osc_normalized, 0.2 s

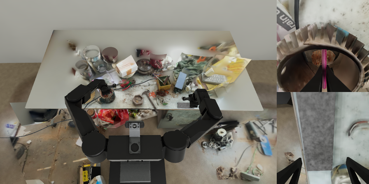R 430 -497 36, 2 9 -100, 100 -6 1, 75. L 521 267 74, -1 -1 -100, -93 -37 1, 6. Camera -106 -18 1293, 47 0 -88, -2 -100 0

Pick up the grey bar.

[0.002, 0.006, -0.031, 0.000, 0.000, 0.000, -0.50, 0.001, -0.003, -0.065, 0.000, 0.000, 0.000, 1.00]
